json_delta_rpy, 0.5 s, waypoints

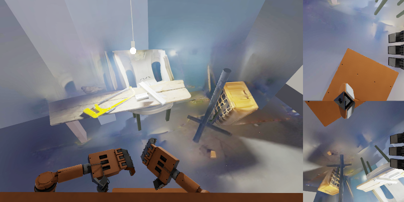R 347 -70 129, 11 -55 -83, -99 0 -13, 114, tips -129 -30 147, -227 -163 111, -203 -195 108, -176 -221 96. L 263 217 139, -35 39 -85, 88 -18 -44, 121, tips -132 38 143, -216 177 107, -192 209 104, -161 232 94. Base. Camera 84 -1 981, 66 0 -75, 0 -100 0

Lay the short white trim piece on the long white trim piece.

{"right": {"position": {"x": -0.1, "y": 0.0, "z": -0.2}, "thumb": {"thumb_x": -0.4, "thumb_y": 0.1, "thumb_z": 0.0}, "index": {"index_x": 0.4, "index_y": 0.2, "index_z": 0.4}, "middle": {"middle_x": 0.3, "middle_y": 0.2, "middle_z": 0.3}, "ring": {"ring_x": 0.6, "ring_y": 0.4, "ring_z": 0.5}}, "left": {"thumb": {"thumb_x": 0.3, "thumb_y": 0.0, "thumb_z": 0.0}, "index": {"index_x": 0.3, "index_y": -0.2, "index_z": 0.2}, "middle": {"middle_x": 0.3, "middle_y": -0.2, "middle_z": 0.3}, "ring": {"ring_x": 0.4, "ring_y": -0.4, "ring_z": 0.4}}, "base": {"forward": 25.0, "left": 3.6, "turn_left": 0.0}}
